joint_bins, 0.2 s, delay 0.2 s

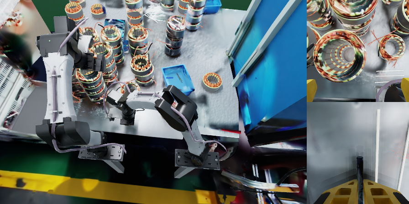R joints 64 118 78 -45 -3 -28, 165 129 17, -1 12 -99, 100 4 0, 3. L joints 12 77 97 -83 6 10, 278 273 318, 47 1 -88, 1 -100 -1, 94. Camera -177 -14 878, 48 2 -88, 8 -100 2

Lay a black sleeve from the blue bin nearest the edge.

128 128 128 128 128 128 0 128 128 128 128 128 128 255
